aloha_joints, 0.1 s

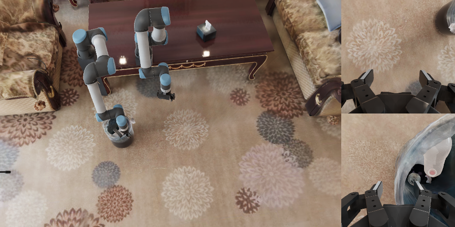R joints -162 -12 73 -150 -90 64, 630 99 264, -1 0 -100, -72 -69 0, 55. L joints -172 -65 126 -150 -90 21, 448 447 561, 0 -1 -100, -21 -98 1, 80. Camera 1570 486 2444, -47 0 -88, 0 100 0
[-3.004, -1.141, 2.193, -2.622, -1.575, 0.358, 0.94, -2.826, -0.212, 1.266, -2.620, -1.566, 1.121, 0.65]

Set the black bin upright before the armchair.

[-3.004, -1.141, 2.193, -2.622, -1.575, 0.358, 0.94, -2.827, -0.202, 1.262, -2.624, -1.566, 1.121, 0.65]
